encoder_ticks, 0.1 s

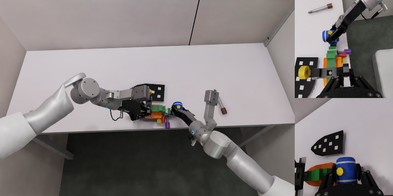R joints 25 47 -49 -109 97 8 -35, 508 -130 90, 77 33 -55, 1 -86 -51, 40. L joints -87 41 99 -86 -53 18 -44, 460 4 160, 4 -71 -71, -100 1 -7, 12. Camera 147 -7 867, 47 1 -88, 0 -100 -1
2330,2587,1495,812,3154,2138,1644,40,1054,2512,3173,1065,1446,2258,1546,12

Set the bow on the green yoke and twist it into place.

2330,2587,1495,812,3154,2138,1644,0,1061,2510,3176,1069,1449,2252,1551,0
